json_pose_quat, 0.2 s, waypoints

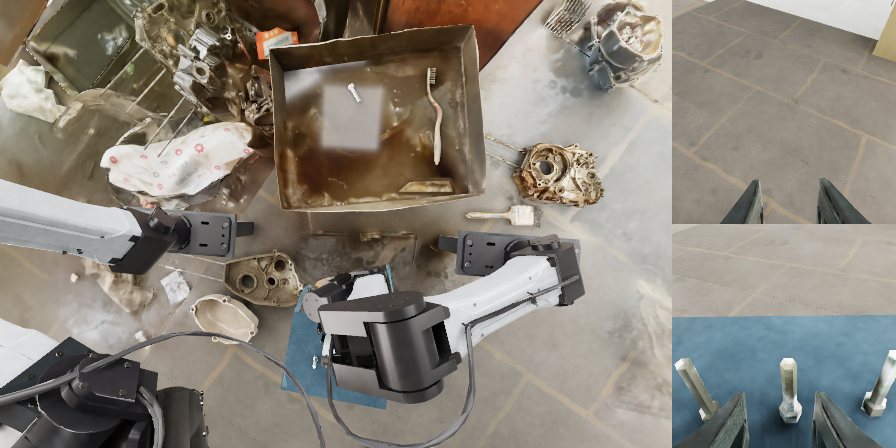R -260 -5 277, -96 3 -28, 5 100 -4, 34. L -295 138 636, -91 3 -40, 0 100 8, 29. Camera 39 5 933, -1 3 -100, 7 -100 -3
{"right": {"position": [-0.260, -0.005, 0.277], "rotation": [0.601, -0.032, -0.799, 0.002], "gripper": 0.034}, "left": {"position": [-0.295, 0.138, 0.636], "rotation": [0.545, 0.020, -0.837, -0.033], "gripper": 0.029}}

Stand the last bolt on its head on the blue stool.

{"right": {"position": [-0.239, -0.001, 0.296], "rotation": [0.600, -0.054, -0.798, -0.016], "gripper": 0.035}, "left": {"position": [-0.258, 0.128, 0.655], "rotation": [0.531, 0.008, -0.848, -0.012], "gripper": 0.028}}
